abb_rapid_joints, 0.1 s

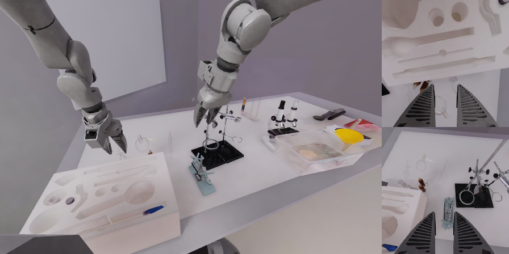R joints 52 -34 -124 -108 162 -40 -42, 279 -21 362, 40 19 -90, 45 -89 1, 44. L joints -62 8 -170 -106 6 -22 3, 286 338 220, 30 3 -95, -12 99 -1, 53. Base. Camera -236 23 636, 87 0 -50, 0 -100 0
T_ROB_R: MoveAbsJ [52.0,-34.5,-123.9,-108.4,162.3,-39.9,-42.0], vmax, fine, tool0;
T_ROB_R: g_MoveTo 43.7;
T_ROB_L: MoveAbsJ [-62.4,8.4,-169.9,-106.0,6.4,-22.0,3.2], vmax, fine, tool0;
T_ROB_L: g_MoveTo 52.9;
Set_base [0.0,0.0,0.0];

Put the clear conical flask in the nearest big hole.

T_ROB_R: g_MoveTo 44.5;
T_ROB_L: MoveAbsJ [-56.2,4.1,-170.3,-92.2,-2.4,-34.8,2.2], vmax, fine, tool0;
T_ROB_L: g_MoveTo 52.4;
Set_base [-0.3,0.1,0.0];
